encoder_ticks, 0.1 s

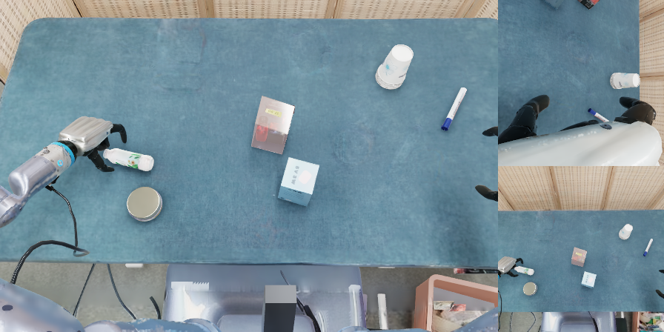R joints 5 -66 1 -97 -90 92 -7, 323 -373 238, 51 40 -76, 82 3 57, 89, tips -2 80 135, -9 154 141, -21 78 98, -34 85 78, -49 82 68. L joints -29 -83 -13 -51 111 36 -31, 417 361 32, -8 -33 -94, 97 -23 -1, 69, tips -11 81 133, 0 140 143, 12 81 93, 28 85 80, 45 83 72. Camera 24 35 876, 40 1 -91, 3 -100 0
2105,1302,2059,943,1026,3099,1972,89,-2,80,135,-9,154,141,-21,78,98,-34,85,78,-49,82,68,1718,1099,1897,1472,3309,2457,1690,69,-11,81,133,0,140,143,12,81,93,28,85,80,45,83,72

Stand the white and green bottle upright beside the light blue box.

2105,1302,2059,943,1026,3099,1972,96,-2,81,134,-9,153,141,-21,78,98,-34,85,78,-49,82,68,1721,1079,1897,1489,3307,2461,1695,73,-11,82,132,0,140,143,12,81,93,28,85,80,45,83,71
